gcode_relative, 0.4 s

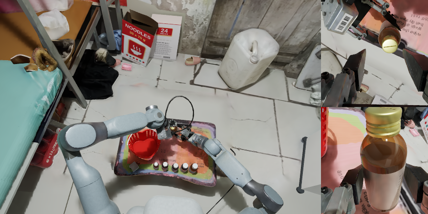R 577 -35 100, 52 72 -46, 86 -41 32, 48. L 535 -13 223, 28 -34 -90, -19 89 -40, 47. Camera 57 42 1304, 49 2 -87, 8 -100 2

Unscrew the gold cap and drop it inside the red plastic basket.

T1 G91 G1 X-2.3 Y-5.7 Z1.8 A-1.4 B-1.0 C0.5 S32.1
T2 G91 G1 X0.0 Y0.0 Z0.0 A0.0 B0.0 C0.0 S47.8
